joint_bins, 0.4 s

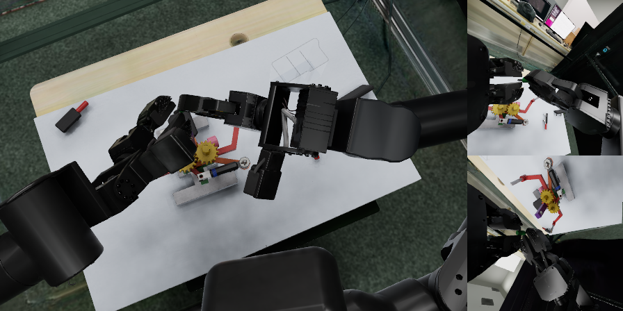R joints -83 -62 76 -144 22 22 51, 440 -17 298, 58 56 -58, 15 63 76, 13. L joints -84 53 -61 -139 78 66 11, 445 15 283, 59 -57 -58, -80 -31 -51, 14. Camera 131 40 1046, 25 -12 -96, -39 -92 1

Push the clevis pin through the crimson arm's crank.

128 128 128 128 128 128 128 0 123 140 138 119 145 130 128 48
